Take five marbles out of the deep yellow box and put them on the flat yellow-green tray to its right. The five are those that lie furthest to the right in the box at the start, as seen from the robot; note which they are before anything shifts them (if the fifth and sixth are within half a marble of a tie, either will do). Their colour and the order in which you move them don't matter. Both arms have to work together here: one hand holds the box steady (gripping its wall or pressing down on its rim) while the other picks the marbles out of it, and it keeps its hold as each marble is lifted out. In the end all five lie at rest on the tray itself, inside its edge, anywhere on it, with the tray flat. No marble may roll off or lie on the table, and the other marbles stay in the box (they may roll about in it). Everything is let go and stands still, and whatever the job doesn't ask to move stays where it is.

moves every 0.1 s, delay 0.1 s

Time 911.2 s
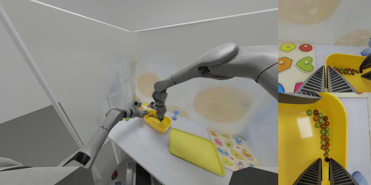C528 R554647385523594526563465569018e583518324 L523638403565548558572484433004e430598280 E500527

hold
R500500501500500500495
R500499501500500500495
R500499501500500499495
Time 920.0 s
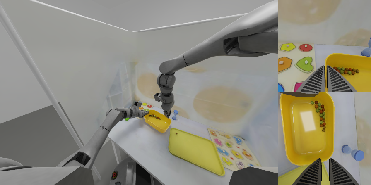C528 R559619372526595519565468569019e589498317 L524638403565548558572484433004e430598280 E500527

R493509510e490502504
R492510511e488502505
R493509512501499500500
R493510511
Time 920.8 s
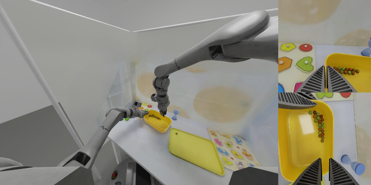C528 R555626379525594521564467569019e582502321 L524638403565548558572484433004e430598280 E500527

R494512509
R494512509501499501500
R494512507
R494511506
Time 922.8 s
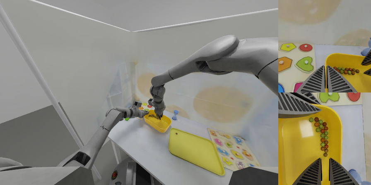C528 R551640385524594524563466570019e579513324 L524638403565548558572484433004e430598280 E500527

R501505504501500501500e504506500
R500505503
R499503501
R499501501
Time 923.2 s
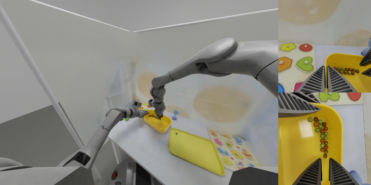C528 R551641386524594524563466569019e579515325 L524638403565548558572484433004e430598280 E500527

R499500502
R499500502
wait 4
R500505501
R500510502
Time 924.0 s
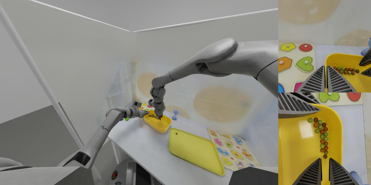C528 R551642386523594525564466569019e579515325 L524638403565548558572484433004e430598280 E500527

R500511502
R501511502
R502509501
R503507500
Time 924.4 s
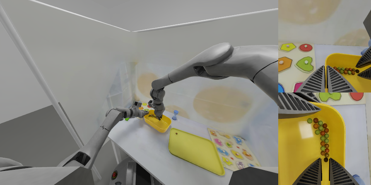C528 R551646387523594525564466569019e579518325 L524638403565548558572484433004e430598280 E500527

R502505500
R501504500
R501502499
hold
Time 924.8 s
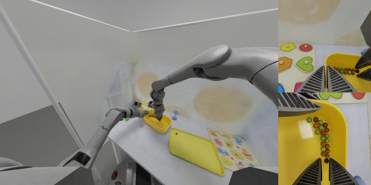C528 R551647387523594525564466569019e579519325 L524638403565548558572484433004e430598280 E500527

R501501499500500499495
R501501499500500499495
R501501499500500500495
R501501499500501500495
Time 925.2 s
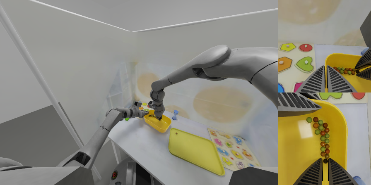C528 R551647388524594526563465569013e578519325 L524638403565548558572484433004e430598280 E500527

R501500499500501500495
R500500500500500500495
R500500500500500500495
R500500500500500500495
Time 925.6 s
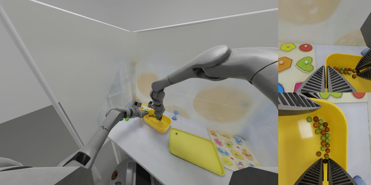C528 R551647387524594525564465569010e578519325 L524638403565548558572484433004e430598280 E500527

R499487499500500500507
R497474497
R507467481498501499500
R516467467496502499500
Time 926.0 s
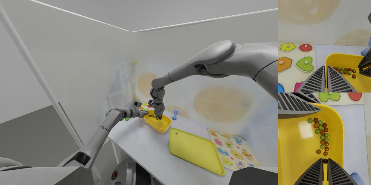C528 R551640384524594524564466569010e581513324 L524638403565548558572484433004e430598280 E500527

R521468461495503499500e526476487
R522468461495503498500e526478486
R521469460495503498500
R520468461495503499500
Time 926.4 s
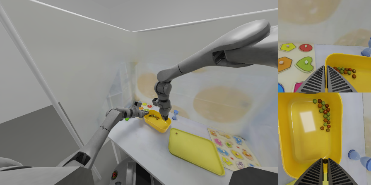C528 R560628367527595516566470569010e589504319 L524638403565548558572484433004e430598280 E500527

R513480478
R505491495
R501498498
R501499498
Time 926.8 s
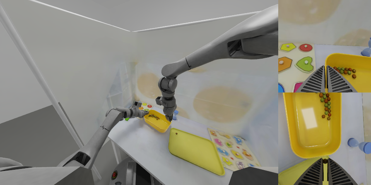C528 R563623362527595513567471568010e593499316 L524638403565548558572484433004e430598280 E500527

R501499498
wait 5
R503503495
R505506491499500499500
R504507490499501500500
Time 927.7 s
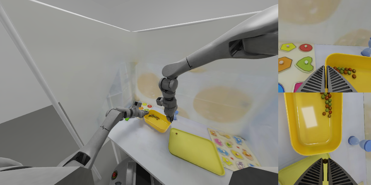C528 R565624359529595512567471569010e594499315 L524638403565548558572484433004e430598280 E500527

R504507490
R504507489499501500500
R503506490
R503506492499501500500
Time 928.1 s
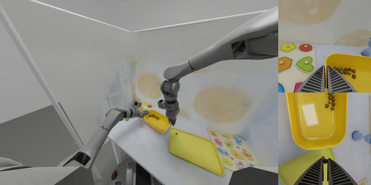C528 R567627354529595510567472569010e595500315 L524638403565548558572484433004e430598280 E500527

R503508492
R503510492499501500500
R503511491498502500500
R503512491
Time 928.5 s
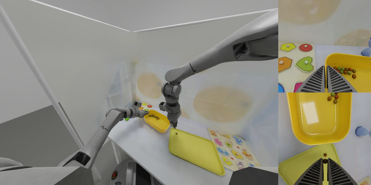C528 R569629351530595508568473568010e597500314 L524638403565548558572484433004e430598280 E500527

R503512492
R503512492499501500500
R503510494
R502511496499501500500
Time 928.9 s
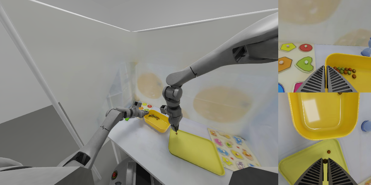C528 R571634346531595505569474568010e598503315 L524638403565548558572484433004e430598280 E500527

R501512497
R501513498499501500500
R501512499
R500510499
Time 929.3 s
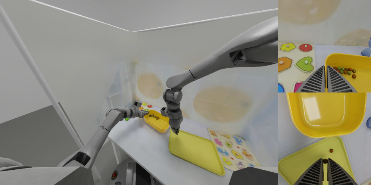C528 R572637344531595503570475567010e598505315 L524638403565548558572484433004e430598280 E500527

R500509500
R500509500499500500500
R501508500
R501507500
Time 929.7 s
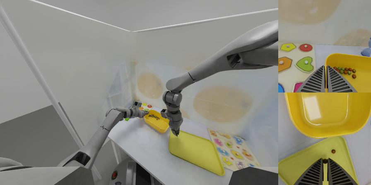C528 R572641344531595502570476567010e598507316 L524638403565548558572484433004e430598280 E500527

R500506499
R500506500
R500507501
R500507501500500500500
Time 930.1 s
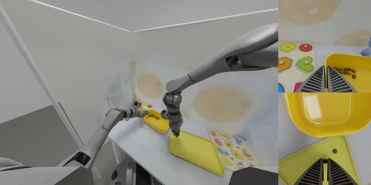C528 R573643343531595501570476567010e598508316 L524638403565548558572484433004e430598280 E500527

R500505501
R500504502
R499505502
R499507503
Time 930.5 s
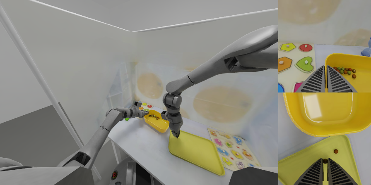C528 R573644342531595501570477567010e598509317 L524638403565548558572484433004e430598280 E500527

R499507503
R499507503
R499506503
R499505503
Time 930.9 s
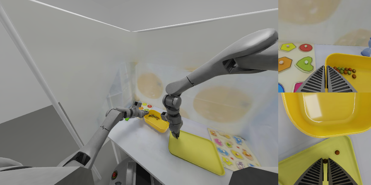C528 R573646342531595501570477567010e597510317 L524638403565548558572484433004e430598280 E500527

R499503503
R499502504
R498502504
R498502503
R498501503
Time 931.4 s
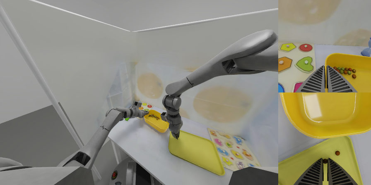C528 R573647342531595501570476567010e597511317 L524638403565548558572484433004e430598280 E500527

R499501502
hold
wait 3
R500500501500500500514
R500500501500500500508
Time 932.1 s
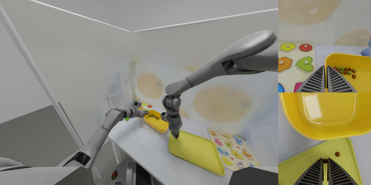C528 R573647343531595501570476567015e597511317 L524638403565548558572484433004e430598280 E500527

hold
hold
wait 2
R498476503
R496452506
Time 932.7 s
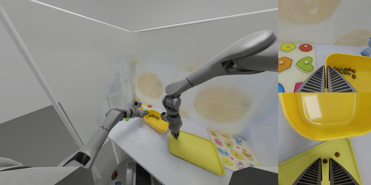C528 R573646343531595501570476567019e597510317 L524638403565548558572484433004e430598280 E500527

R484451522502500502500
R475461535505500504500
R472467539505501504500
R472468538505501504500
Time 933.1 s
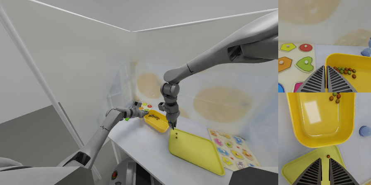C528 R565629353528596505571476566019e594502316 L524638403565548558572484433004e430598280 E500527

R472469538505500504500
R472469537505500504500
R482485526503500502500
R492500515
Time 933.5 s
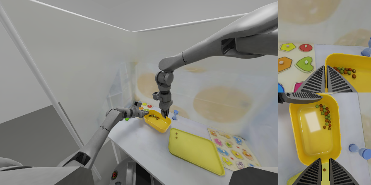C528 R553617370522597513573476564019e588500318 L524638403565548558572484433004e430598280 E500527

R495508509
R494509508500500501500
R494510508e491502504
R493509509e488501504
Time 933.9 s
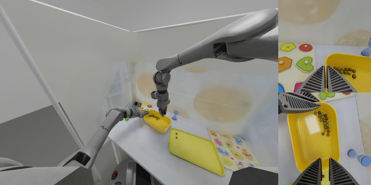C528 R551620373521597512573476564019e585502320 L524638403565548558572484433004e430598280 E500527

R493507512
R495507509
R495509506501500500500
R495510506
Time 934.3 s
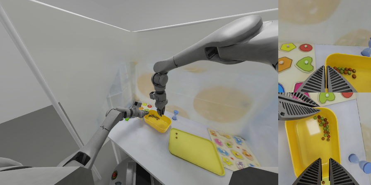C528 R549623377521597513573476564019e581504322 L524638403565548558572484433004e430598280 E500527

R494511509
R494512509
R494512508500500501500e492505503
R494512507e492504502
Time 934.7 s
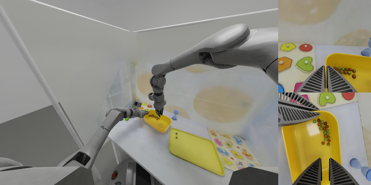C528 R547628380521597513573476564019e578507323 L524638403565548558572484433004e430598280 E500527

R495510509
R496509507501500501500
R498510504
R499510504
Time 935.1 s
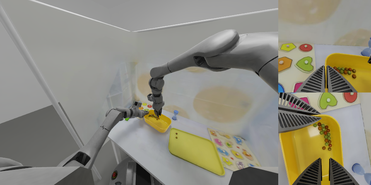C528 R545631383520597514573476564019e575510324 L524638403565548558572484433004e430598280 E500527

R499510503
R499509503
R499508503
R499507503
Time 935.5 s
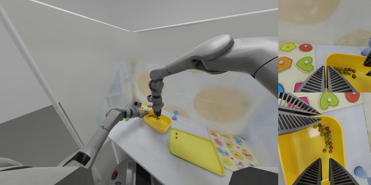C528 R545635384519597514573476564019e574513325 L524638403565548558572484433004e430598280 E500527

R499507502e497499500
R500506502e498498500
R498504503
R498504503501500501500
